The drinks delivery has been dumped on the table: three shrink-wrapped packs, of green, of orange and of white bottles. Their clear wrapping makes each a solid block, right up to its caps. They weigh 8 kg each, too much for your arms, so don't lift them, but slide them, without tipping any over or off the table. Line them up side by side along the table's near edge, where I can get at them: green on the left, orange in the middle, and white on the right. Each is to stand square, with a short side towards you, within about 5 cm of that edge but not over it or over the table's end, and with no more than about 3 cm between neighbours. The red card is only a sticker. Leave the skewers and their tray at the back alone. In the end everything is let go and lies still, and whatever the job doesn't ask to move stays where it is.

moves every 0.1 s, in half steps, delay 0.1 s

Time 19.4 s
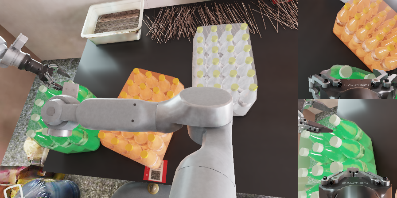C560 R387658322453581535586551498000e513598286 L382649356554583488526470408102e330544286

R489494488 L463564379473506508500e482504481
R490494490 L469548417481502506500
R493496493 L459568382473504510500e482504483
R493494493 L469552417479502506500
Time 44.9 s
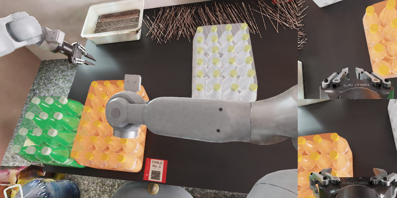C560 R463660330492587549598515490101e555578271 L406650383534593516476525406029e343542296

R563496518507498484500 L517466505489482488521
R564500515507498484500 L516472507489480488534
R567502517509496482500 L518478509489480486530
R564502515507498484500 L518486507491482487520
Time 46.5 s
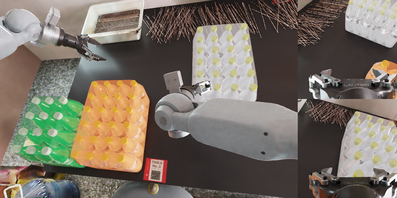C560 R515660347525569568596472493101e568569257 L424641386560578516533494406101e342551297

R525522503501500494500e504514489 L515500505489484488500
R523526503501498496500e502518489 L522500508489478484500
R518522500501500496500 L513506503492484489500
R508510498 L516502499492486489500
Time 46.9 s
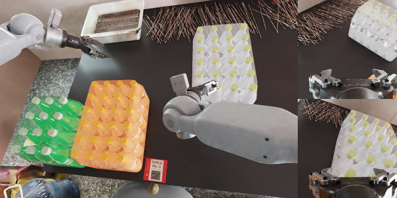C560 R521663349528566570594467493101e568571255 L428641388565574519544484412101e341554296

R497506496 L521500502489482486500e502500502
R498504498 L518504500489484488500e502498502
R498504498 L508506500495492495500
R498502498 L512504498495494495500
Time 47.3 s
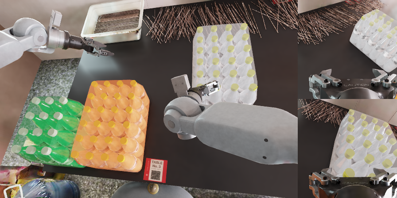C560 R522664349529566570594466493101e568571255 L431641389568569522552475418101e341555296

R496502499 L512504500493490493500
L514502499492488491500
L514502499492490491500e502494502
L512504498493490493500e505490503
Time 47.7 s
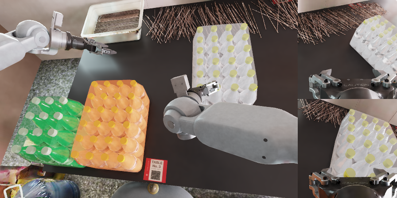C560 R521664348529566570594466493101e568571255 L434640389571567524556468423101e341557296

L506504501498494498500
L503504495
L500504498
L498504498
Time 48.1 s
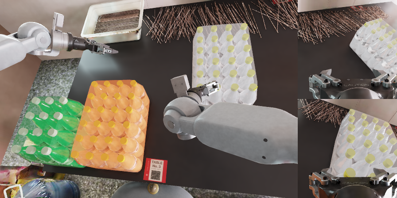C560 R521664348529566570594466493101e568571255 L435640389571566525558466426101e341556296

hold
hold
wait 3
R511500502498498502500
R520504500
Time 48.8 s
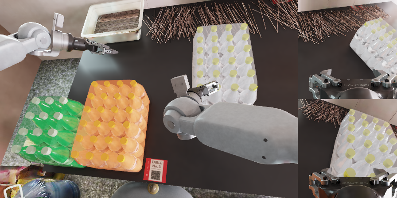C560 R521664348528566570594467494101e568571255 L435641389571566525558466426101e341556296

R536504499500504498500
R536504497501506494500
R536504497501506494500
R546506495500508492500
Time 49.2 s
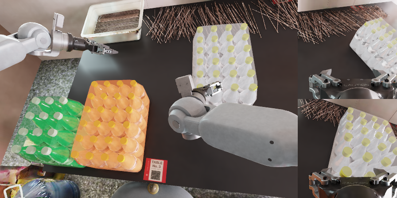C560 R524665348528566570594467493102e570570253 L435641389571566525558466426101e341556296

R554506493500506492500
R563504491500506490500
R573504487498504490500
R578506482498504490500
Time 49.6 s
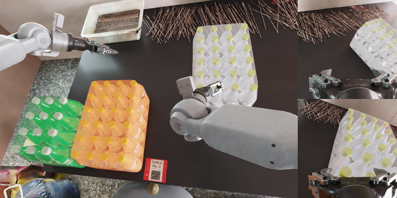C560 R525665348527565571594467495103e571570252 L435641389571566525558466426101e341556296

R585504478498502490500e526490446
R590500480498502490500e526486439
R596500480498500492500
R594498483500498492500
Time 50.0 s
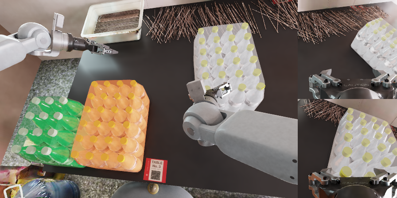C560 R531665345523565572594466501103e574568244 L435641389571566525558466426101e341556296

R583500485500504490500
R579498488500504490500
R576498491500500492500
R582496489498502492500
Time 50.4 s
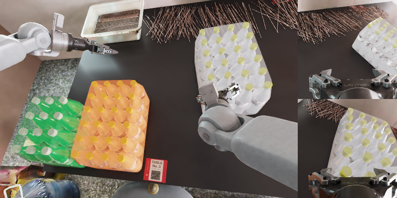C560 R537665343519565573594466506103e577565237 L435641389571566525558466426101e341556296

R570500492500506490500
R566498495500506490500
R569498496500506492500
R572500493500506492500
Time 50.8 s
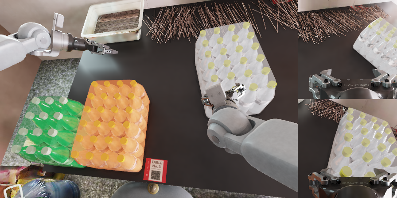C560 R540665342516565574594466509103e578563232 L435641389571566525558466426101e341556296

R570504494500506490500
R570506492500506490500
R572504491500508490500
R576504491498508490500
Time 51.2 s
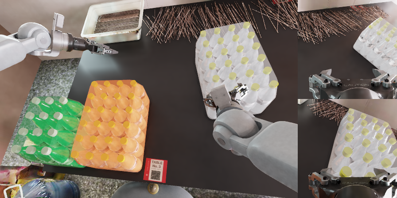C560 R541665341514565575593466512103e579562230 L435641389571566525558466426101e341556296

R570504492498508490500
R568506492498510490500
R564506493500510490500
R564504495500510490500
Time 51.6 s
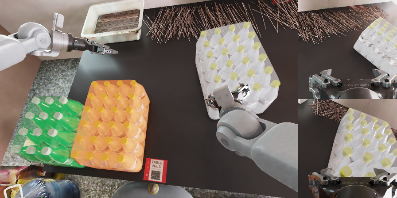C560 R542665341514565575593466513103e579562229 L435641389571566525558466426101e341556296

R564502495498512490500
R564502495498512490500
R563502497498510490500
R563502497500510490500
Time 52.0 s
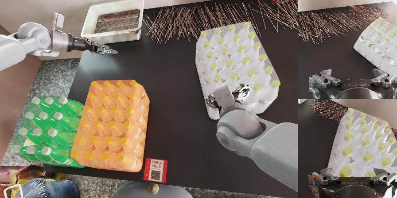C560 R542665341514565575593466512103e579562229 L435641389571566525558466426101e341556296

R563502497500510490500
R563500497500510490500
R563500497500510490500
R563500497500510490500
R536496497499508494500
R509492496499504496500
R485488495500500498500
R461484498501496504500
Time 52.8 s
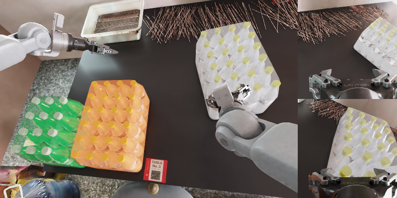C560 R542665340515565574593465512102e579561228 L435641389571566525558466426101e341556296

R468446504501496506500
R490408512
R522426538502504510500
R534470554502506520500
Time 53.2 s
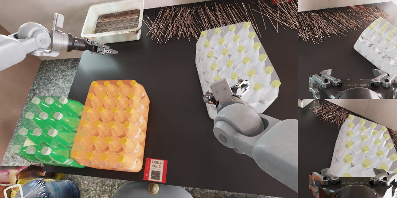C560 R539655341512566574594469513101e580559225 L435641389571566525558466426101e341556296

R556490562500508520500e499508496
R541490541502506510500e499510496
R541494539502506510500
R540502547497504517500
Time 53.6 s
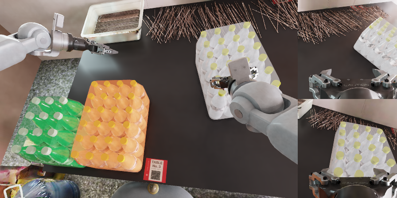C560 R545653350506567574598480510101e580559225 L435641389571566525558466426101e341556296

R558494564500508518500
R541492543502506510500
R537496541500506510500
R537496552500506518500
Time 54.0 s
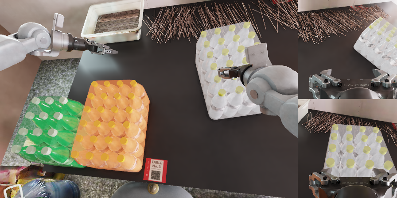C560 R552653359501569573599491507101e580560228 L435641389571566525558466426101e341556296

R556490564502508518500
R543494540502506510500
R539496539500504510500
R539498551500504518500
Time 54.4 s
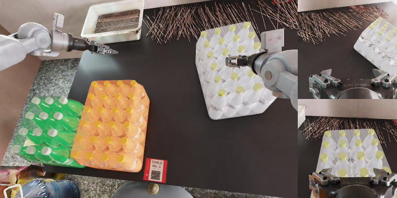C560 R558653368496569573600503503101e579561233 L435641389571566525558466426101e341556296

R556494562500508518500e487524537
R543494538500506510500e492518522
R538498537500506512500
R541502549498506519500
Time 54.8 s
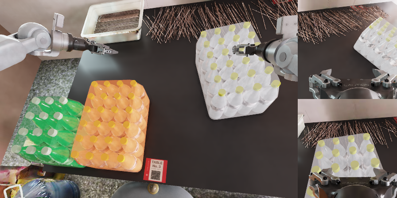C560 R565653378490568573599514500101e576564239 L435641389571566525558466426101e341556296

R555498560498508519500
R545494538500508510500
R545494538500508510500
R541498549500506518500
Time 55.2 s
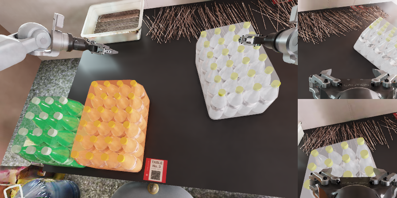C560 R571653386485568572597525497101e573567248 L435641389571566525558466426101e341556296

R550498555500506518500
R544500528500506508500
R531518510
R513532505500502502500
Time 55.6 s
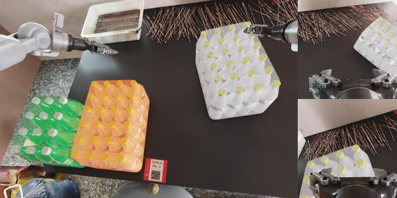C560 R577654394480566573594534494101e567570258 L435641389571566525558466426101e341556296

R506536507
R511528504498502502500
R511520502
R508518498
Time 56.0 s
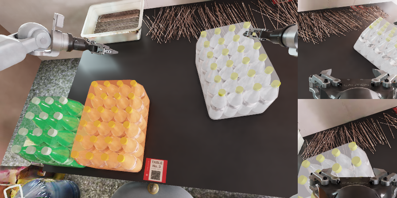C560 R578660396480566573593536493101e563574262 L435641389571566525558466426101e341556296

R504516497
R502516498
R500514500
R502516500
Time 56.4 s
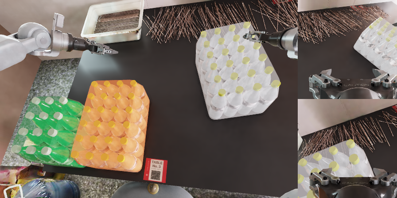C560 R578663396480566572593536493101e562576263 L435641389571566525558466426101e341556296

R502510500
R502504498
hold
hold
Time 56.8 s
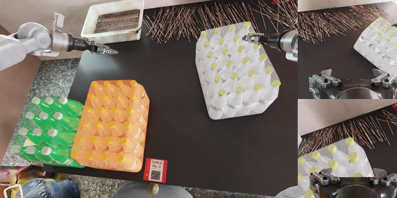C560 R578665396480566572593536493101e561577264 L435641389571566525558466426101e341556296

R504498499
R506498499
R504498499
hold
hold
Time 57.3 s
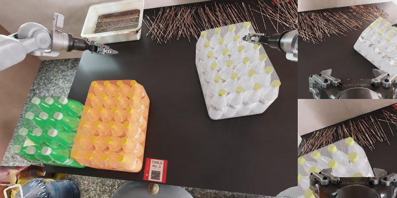C560 R579665395480566572593536493101e561577264 L435641389571566525558466426101e341556296

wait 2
R494498501502502498500
R488498500
R464502503502498502500
R450504506501494506500
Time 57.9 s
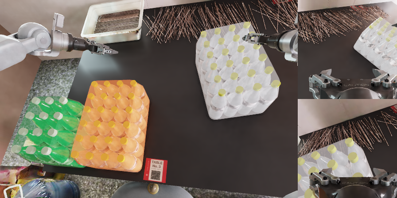C560 R578664396481566573593535493101e562576262 L435641389571566525558466426101e341556296

R448504505500492508500
R436506505498490511500
R424510507498488513500
R414512508498486513500
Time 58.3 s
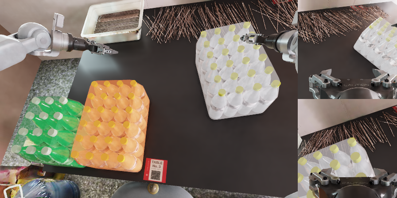C560 R577664396481565574593535493102e563576262 L435641389571566525558466426101e341556296

R404512508498486513500
R394510510498484513500
R387506509498482513500
R380504510498480513500
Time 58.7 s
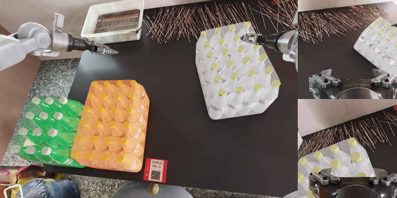C560 R576664396480565573593536493103e562577262 L435641389571566525558466426101e341556296

R369502511499478515500
R366500511499478515500
R351506512499476516500e486502519
R355506511499476515500
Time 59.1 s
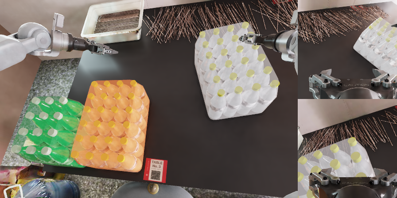C560 R574664396479565573594535495103e562576262 L435641389571566525558466426101e341556296

R353510510499474515500
R355508509499474515500
R343510510497472515500e482508520
R349506509497474515500
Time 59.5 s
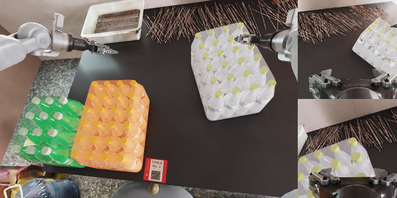C560 R570664396476565572594535499103e562576263 L435641389571566525558466426101e341556296

R356502507497478517500
R358502503497476515500
R362502502499476515500
R367506499498476513500
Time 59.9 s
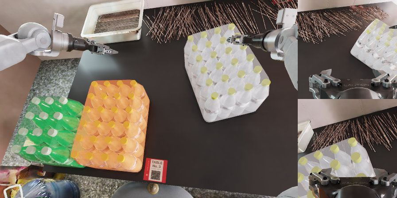C560 R562664397471565570593536505103e561575264 L435641389571566525558466426101e341556296

R367508499498476513500
R365512497498476513500
R360510494497476513500
R355508491497474513500
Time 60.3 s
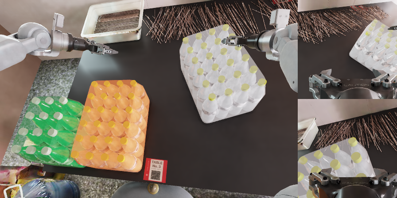C560 R557664397468565569593535509103e561575265 L435641389571566525558466426101e341556296

R353504489497474513500
R355508489497474513500
R360512486497474513500
R366510485497476513500
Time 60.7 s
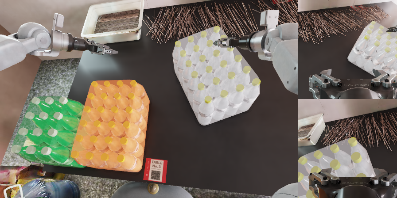C560 R548665397463565567592535516103e560575266 L435641389571566525558466426101e341556296

R368512482495476513500
R367512478494476511500
R365510477494476511500
R362510475495474513500
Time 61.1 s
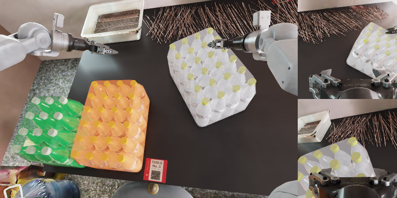C560 R540665397459565564591535522103e559575267 L435641389571566525558466426101e341556296

R366506474495474513500e489500515
R357506468495474513500
R352510467495474513500
R359508468495474513500
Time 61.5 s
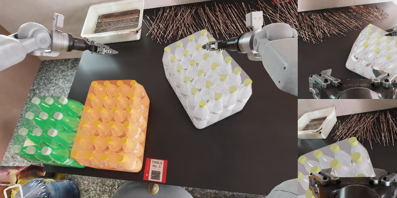C560 R536665396457565562590535526102e559574267 L435641389571566525558466426101e341556296

R343514463493472514500e486504513
R358510466493476514500
R330512459491472518500e487504515
R361506467495476515500
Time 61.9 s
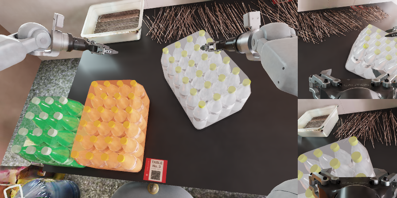C560 R536665395458566562591533527102e559574267 L435641389571566525558466426101e341556296

R308512460492468522500e483504518
R360510474493478516500
R334512465492474520500e484502520
R364512473495478513500e484500520
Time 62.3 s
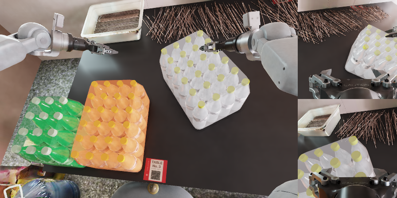C560 R531665394454566560589535530102e559574267 L435641389571566525558466426101e341556296

R360510465493476514500e485500517
R371510467493478514500
R373508467493480514500
R385508466495480513500
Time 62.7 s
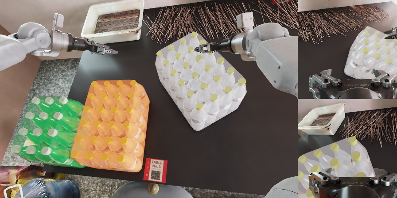C560 R526665394452566558588535533103e559573268 L435641389571566525558466426101e341556296

R395510468494482511500
R406508470494484511500
R406508470494484511500e490502510
R412512471494486509500
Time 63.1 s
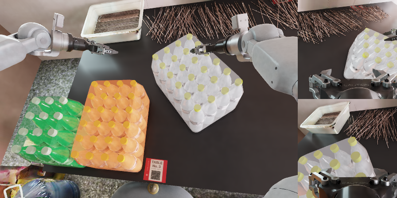C560 R522665393450565557586536535103e559573269 L435641389571566525558466426101e341556296

R415512473494486509500
R415510473494486509500
R415508473494486511500
R415504473494486511500
R415502473494486511500
R415502473494486511500
